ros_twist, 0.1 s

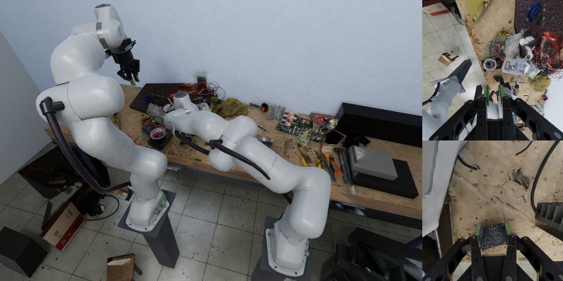R 454 299 34, 11 0 -99, 3 -100 0, 51. L 398 534 424, 8 -7 -99, 98 -20 9, 27. Camera -450 -107 1014, 67 19 -72, 27 -96 0

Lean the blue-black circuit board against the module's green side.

right_twist: {linear: {x: -0.041, y: -0.028, z: 0.055}, angular: {x: 0.16, y: -0.66, z: -0.17}}
right_gripper: {position: 0.041}
left_twist: {linear: {x: 0.000, y: 0.000, z: 0.000}, angular: {x: 0.00, y: 0.00, z: 0.00}}
left_gripper: {position: 0.026}
